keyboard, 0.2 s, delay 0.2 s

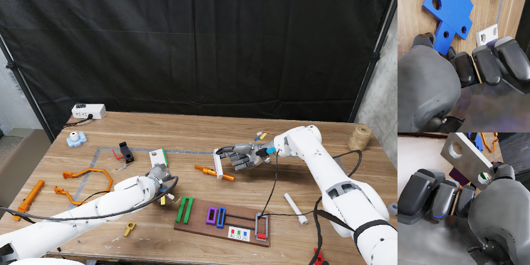R 80 719 685, -92 11 -38, 3 -94 -34, 43, tips -75 -137 231, -73 -192 232, -31 -138 134, -12 -143 127, 7 -146 125. L -153 814 594, -55 78 31, 50 0 87, 28, tips -51 152 219, -53 192 221, -18 147 127, 0 152 117, 17 159 112. Camera 836, 1 66 75, 100 -1 0

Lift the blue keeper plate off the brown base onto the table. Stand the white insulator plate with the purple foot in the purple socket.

R> x22 L> f4 x13
